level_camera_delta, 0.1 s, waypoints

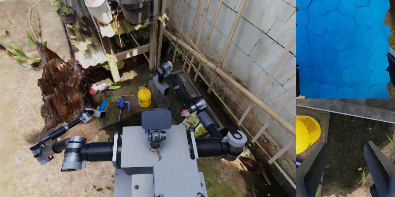R 104 1081 727, 5 100 4, 57 0 -82, 32. L -433 1319 670, 19 87 46, 95 -5 -31, 49. Camera 1450, 0 85 53, 100 0 0

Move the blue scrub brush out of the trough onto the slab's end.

R501503498499500500499 L501543501498501501458
